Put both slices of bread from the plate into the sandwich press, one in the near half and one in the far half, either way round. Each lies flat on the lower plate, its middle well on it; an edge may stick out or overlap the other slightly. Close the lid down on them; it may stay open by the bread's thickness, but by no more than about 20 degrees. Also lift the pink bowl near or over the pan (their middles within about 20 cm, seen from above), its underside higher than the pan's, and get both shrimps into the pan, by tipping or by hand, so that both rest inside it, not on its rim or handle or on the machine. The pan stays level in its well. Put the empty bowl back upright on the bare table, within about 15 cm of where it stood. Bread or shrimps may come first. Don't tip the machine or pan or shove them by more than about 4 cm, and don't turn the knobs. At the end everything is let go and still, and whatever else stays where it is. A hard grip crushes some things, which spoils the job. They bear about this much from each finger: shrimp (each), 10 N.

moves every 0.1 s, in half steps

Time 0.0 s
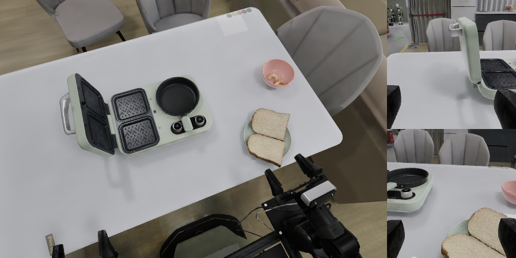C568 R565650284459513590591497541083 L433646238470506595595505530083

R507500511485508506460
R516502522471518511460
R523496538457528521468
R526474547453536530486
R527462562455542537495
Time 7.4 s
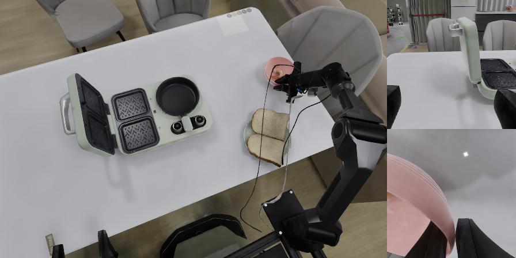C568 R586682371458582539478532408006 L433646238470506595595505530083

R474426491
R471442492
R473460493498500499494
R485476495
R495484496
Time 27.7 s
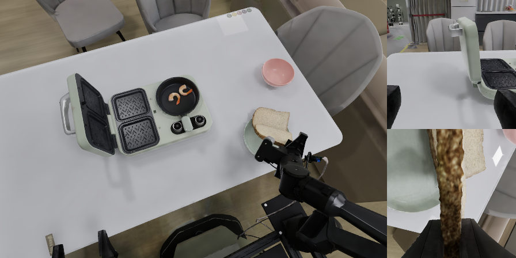C568 R579666303535572561532430564010 L433646238470506595595505530083

R409464549506482500500
R389454557508480501500
R378448559508480501500
R371446561510480501500
R366446557511480499500
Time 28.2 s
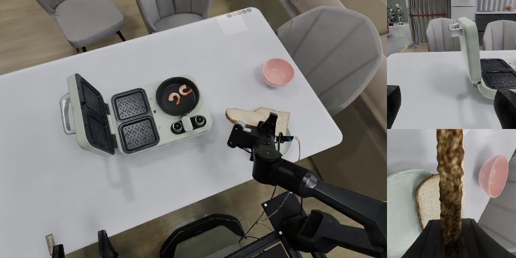C568 R554657316524568569524427564010 L433646238470506595595505530083

R365446555513480500500
R362444552513478498500
R360442549515478499500
R357440546517476500500
R355440541519474500500
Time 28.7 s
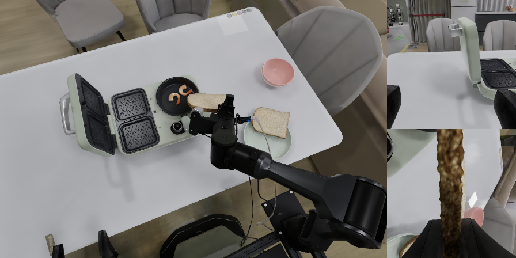C568 R526651327514563576514423562010 L433646238470506595595505530083

R352438538519470500500
R349436533521466501500
R347438527521464501500
R342440522520464503500
R344448516519464507500
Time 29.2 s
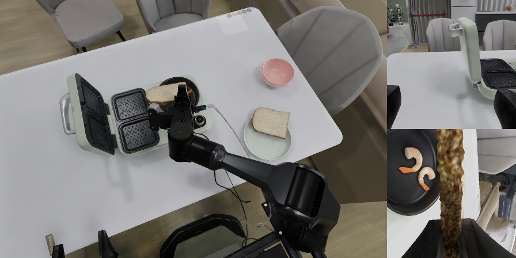C568 R492648336499555583497417555010 L433646238470506595595505530083

R348454511516464508500
R367460505516466510500
R383462502513470511500
R411456499510476514500
R433444498509482516500
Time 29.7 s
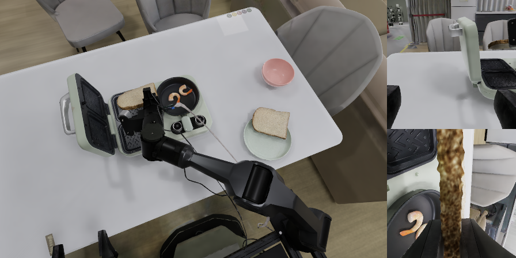C568 R470655339488552584485415550010 L433646238470506595595505530083

R458430494507486517500
R474420491506490519500
R481414489508492520500
R485414488508492520500
R485416488508492520500
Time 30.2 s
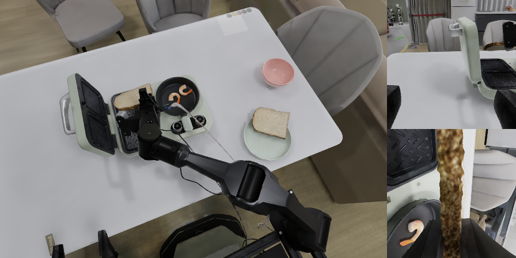C568 R467657340485552584483415550010 L433646238470506595595505530083

R485416488508492520500
R489422490507494517500
R494438494506496513500
R497462497504498508500
R498482499
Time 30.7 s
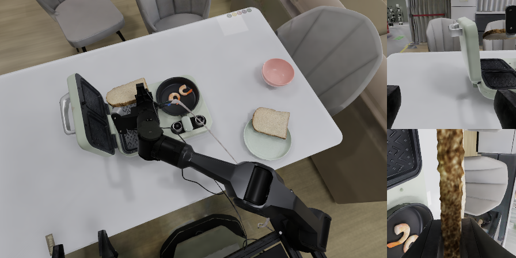C568 R465647338480549585488413547010 L433646238470506595595505530083

R497494501
hold
hold
hold
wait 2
R492528518498498499500
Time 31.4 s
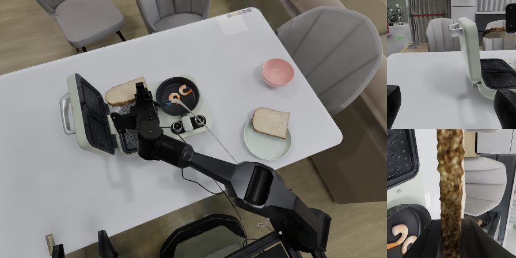C568 R464646339479548585489412547010 L433646238470506595595505530083

R483552537494498498500
R481572548493498495500
R489584556492500493500
R494578547493500495500
R494568536
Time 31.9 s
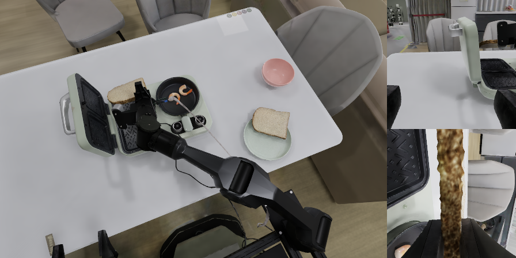C568 R461659347479550584486414549010 L433646238470506595595505530083

R492560523
R494556517496500499500
R498542512
R503526510497502503500
R504510508
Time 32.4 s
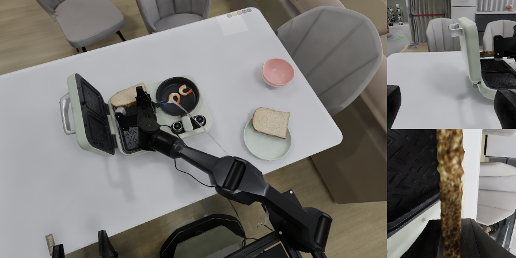C568 R459669349479552583485415550010 L433646238470506595595505530083

R506502508
R506500506
R506500506
R506500506
R506500506
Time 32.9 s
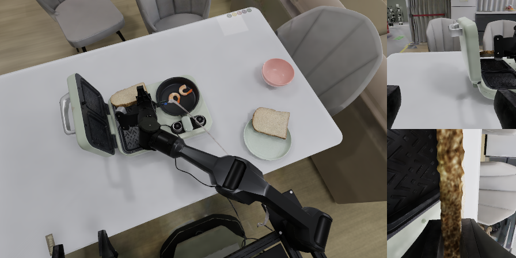C568 R460669349479552583486415550010 L433646238470506595595505530083

R505500504
hold
hold
R499494497
R499494497
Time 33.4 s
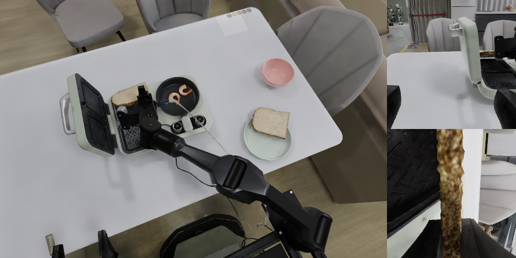C568 R460670350479552583487415551010 L433646238470506595595505530083

R498496499
hold
hold
hold
R499498497501500498540
R501500498501500498540
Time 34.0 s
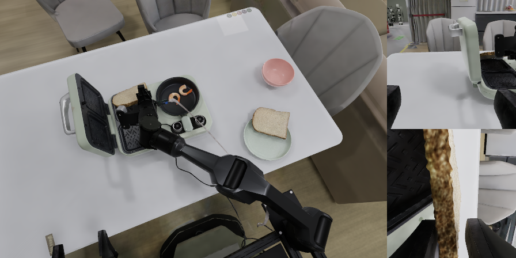C568 R460668350479552583487414550032 L433646238470506595595505530083

R501502498501500498527
R503504499501500498507
R503504497
R503504497
R501496498
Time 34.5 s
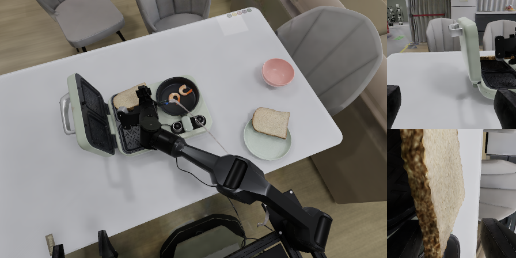C568 R461670350480552583486415551049 L433646238470506595595505530083

R501492498
R501490490
R502490482
R504494470
R505498461500500500500
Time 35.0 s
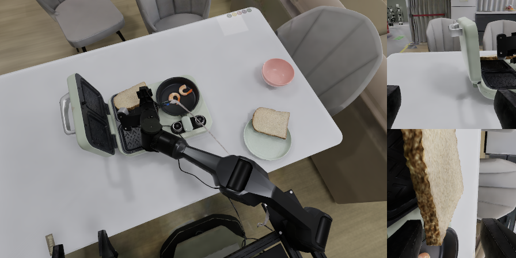C568 R462668348480552583487415550049 L433646238470506595595505530083

R512492458500502500500
R519484458499504497500
R541468474491512501500
R561456487482520504500
R597456502466528507500
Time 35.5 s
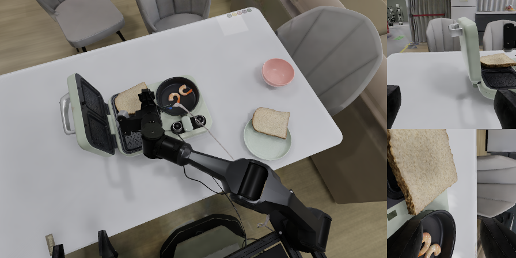C568 R467659340481555582492416554049 L433646238470506595595505530083

R625464511452532509500
R648486519441534511500
R654504519435534516500
R654526513433534521500
R651540510434532526500
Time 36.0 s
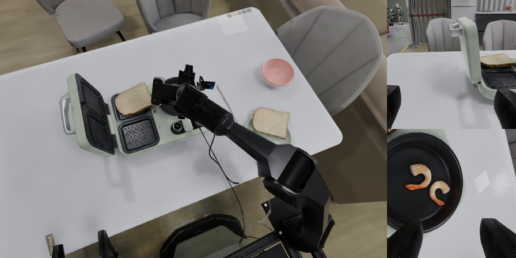C568 R498650345490579560519442579049 L433646238470506595595505530083

R646548506436534531500
R640550504440534534500
R637552501445538538500
R634552498450540542500
R632552493453544545500
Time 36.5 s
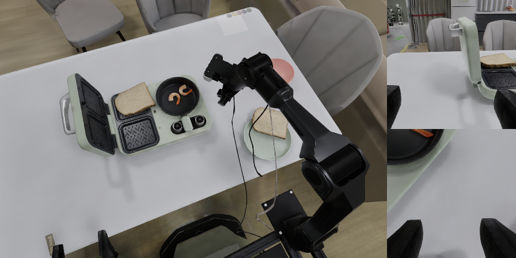C568 R532653348485592536553477582049 L433646238470506595595505530083

R630550492455546550500
R625550486458548553500
R625552482461550558500
R619552473463554563500
R614552470466556569500
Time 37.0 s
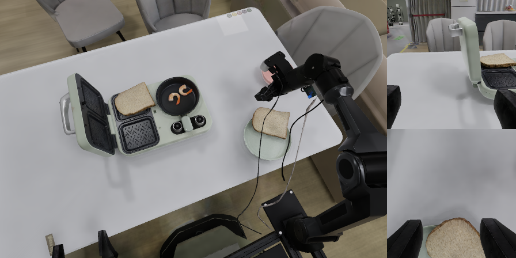C568 R566659346469591526582512557049 L433646238470506595595505530083

R605560466468558574500
R598566466471560579500
R581568467474562582500
R569568471479562586500
R549570475482558583500
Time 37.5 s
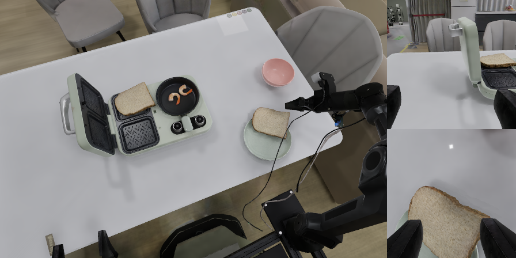C568 R592670338449579533586549516049 L433646238470506595595505530083

R534566480486554578500
R515552488492544567500
R502538494495538558500
R489522502499526546500
R480512508500516538500
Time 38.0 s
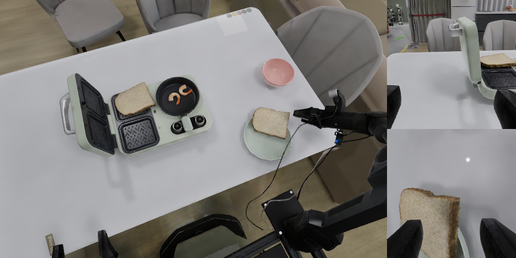C568 R600678334442569543575566494049 L433646238470506595595505530083

R475506510500510532500
R473504510500508532500
R473504510500508532500
R474504508500508532500
R476500509500508530500
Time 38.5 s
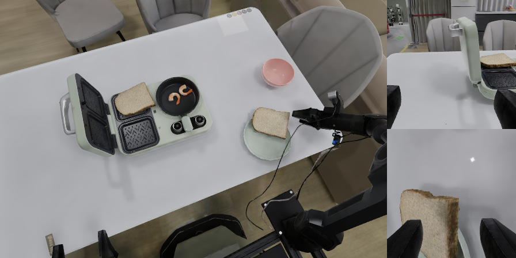C568 R599680334439566544570571492049 L433646238470506595595505530083

R482492509501506522500
R488488511504504514500
R493488508503504510500
R496494505
R497496501
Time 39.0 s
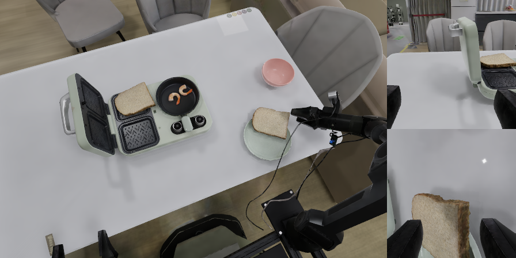C568 R597679335435561546564576491049 L433646238470506595595505530083

hold
hold
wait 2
R490520505502500501500
R480540510503502503500
R471544517
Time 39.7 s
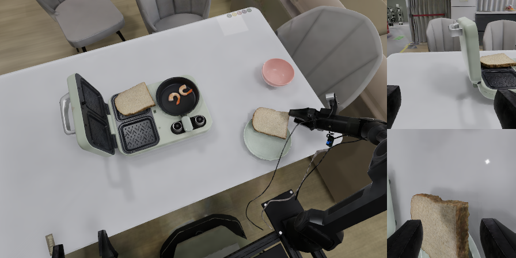C568 R595681335434559547563577491049 L433646238470506595595505530083

R469538521
R469522523
R469512521503498497500
R480508514
R489506507
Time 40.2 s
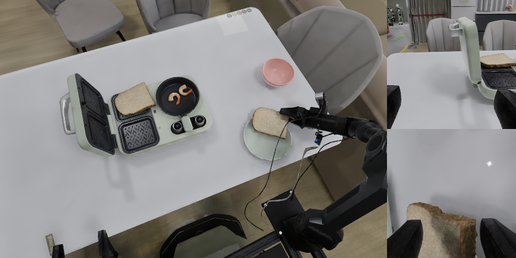C568 R590685339434558548562578492049 L433646238470506595595505530083

R495506502
R497504501
R497504501
R497504501
R497502501
hold
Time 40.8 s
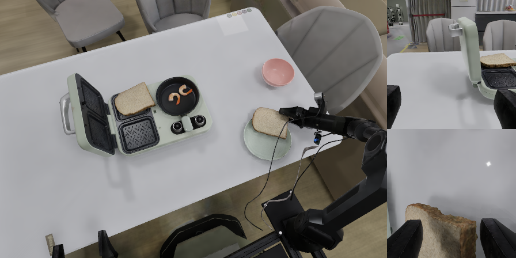C568 R589686339434558548563578492049 L433646238470506595595505530083

hold
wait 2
R500500500500500500495
R500498500500500500495
R500498500500500500492
R500498500500500500492
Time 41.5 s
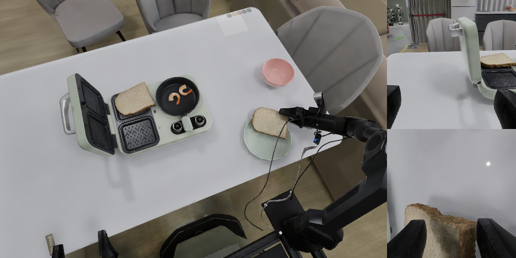C568 R589686340434558548563577492042 L433646238470506595595505530083

R500498500500500500492
R500498500500500500492
R500496500500500500492
R500496500500500500492
R500496500500500500492
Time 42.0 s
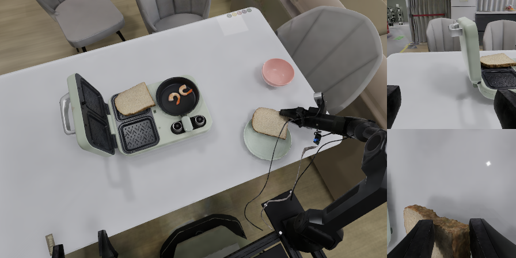C568 R589686340434558548562578491027 L433646238470506595595505530083

R500496500501500498492
R498472495501498498492
R496450488503496499492
R483436488501496498492
R474432489500498500492
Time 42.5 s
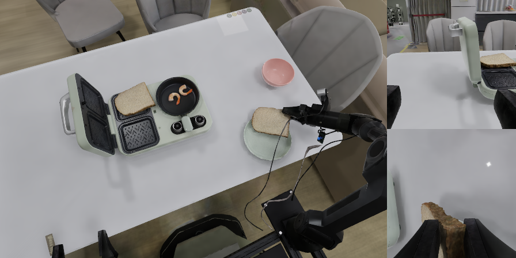C568 R588678339435559548564577493016 L433646238470506595595505530083

R468424493500500500492
R467418497499500502493
R473426499499502504495
R480436502496504505495
R490462503496504505495
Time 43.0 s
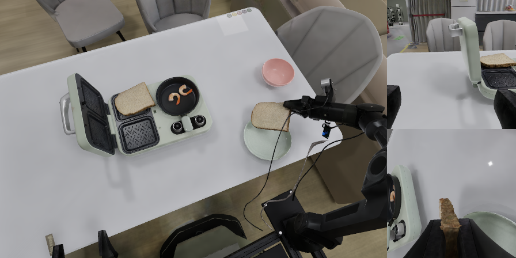C568 R583663338434559547564576493007 L433646238470506595595505530083

R496482505499504504495
R500494506501504503495
R502494507501504503495
R502496507501504503506
R502496507
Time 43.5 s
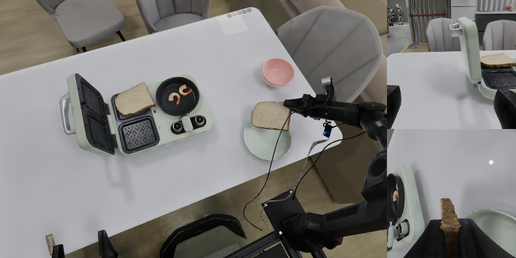C568 R582662338434559547564577493007 L433646238470506595595505530083

R502496507
R502496507
R502496507
R501498504
hold
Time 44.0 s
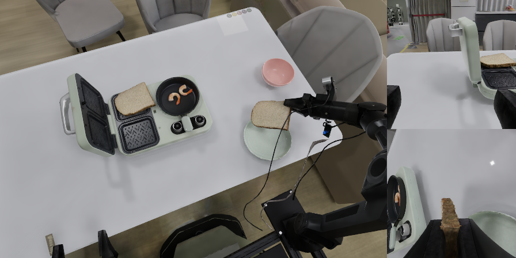C568 R582662338434558547563577492007 L433646238470506595595505530083

hold
hold
hold
R472488503499508502500
R440476503497516503500
R402464502495524507500
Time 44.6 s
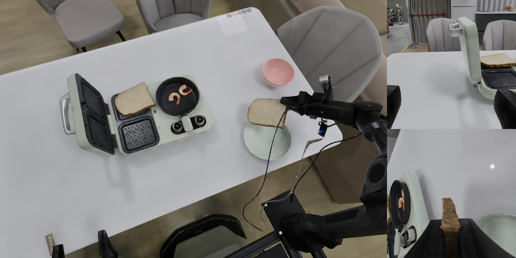C568 R576659339437558551562578489007 L433646238470506595595505530083

R382462499494530511500
R370460497494532513500
R368460495495534513500
R368462490495534513500
R370464489497534514500
